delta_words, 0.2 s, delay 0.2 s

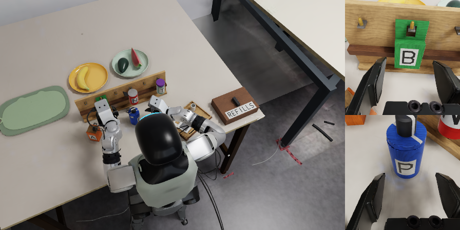R -120 1053 662, -88 43 20, 24 4 97, 61. L -287 986 654, -38 35 85, 91 1 41, 56. Camera 1104, 0 84 54, 100 -1 0

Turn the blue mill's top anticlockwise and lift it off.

R left 12 away 3 tipaway 2 ccw 2 tipleft 3 open 1 L right 0 open 1
